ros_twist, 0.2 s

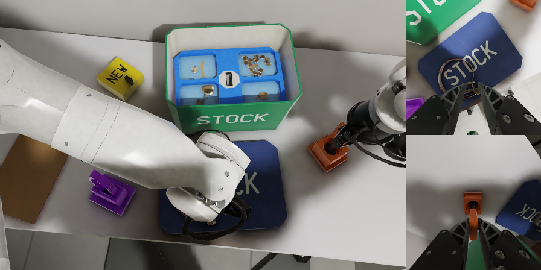R 407 -243 116, 14 11 -98, -60 80 0, 13. L 258 8 79, 13 -7 -99, -47 -88 0, 25. Camera 88 12 787, 39 4 -92, 9 -100 0

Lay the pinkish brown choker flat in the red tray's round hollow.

right_twist: {linear: {x: 0.000, y: 0.000, z: 0.000}, angular: {x: 0.00, y: 0.00, z: 0.00}}
right_gripper: {position: 0.000}
left_twist: {linear: {x: 0.039, y: -0.029, z: -0.101}, angular: {x: -0.01, y: 0.02, z: 0.04}}
left_gripper: {position: 0.026}
